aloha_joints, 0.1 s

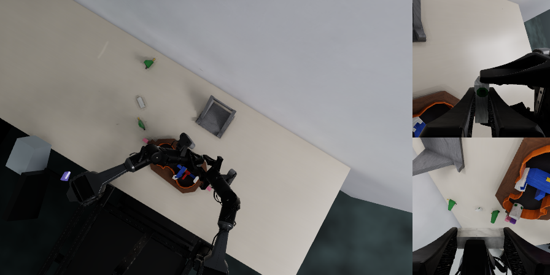R joints 12 99 -70 59 48 56, 377 -75 199, 29 73 -62, -90 0 -43, 53. L joints -33 110 -85 -49 37 9, 382 -56 204, 31 -70 -64, -29 -71 64, 15. Camera 399 -84 1314, 7 5 -100, 50 -86 -1
[-0.568, 1.912, -1.486, -0.859, 0.648, 0.157, 0.15, 0.202, 1.725, -1.214, 1.028, 0.844, 0.970, 0.53]

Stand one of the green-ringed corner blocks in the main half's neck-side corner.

[-0.573, 1.908, -1.481, -0.855, 0.643, 0.154, 0.00, 0.202, 1.727, -1.218, 1.025, 0.848, 0.987, 0.66]
